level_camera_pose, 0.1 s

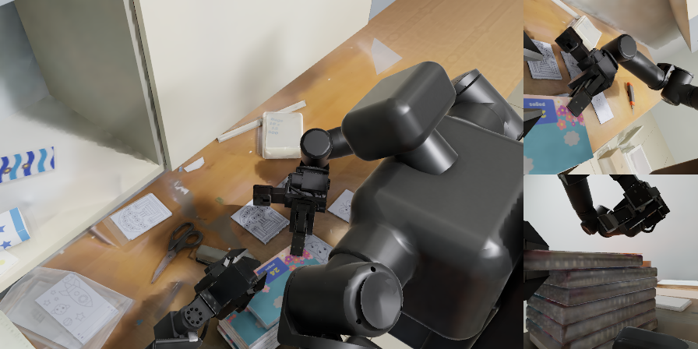R 75 868 598, -19 0 -98, 0 100 0, 18. L -21 796 517, 51 36 78, 65 43 -63, 47. Camera 986, 0 72 69, 100 0 0
R519717399481500402500600500018 L495699379551536578565543437047

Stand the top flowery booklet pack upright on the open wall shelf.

R519717400481500402500600500000 L496697383544535583561556444046
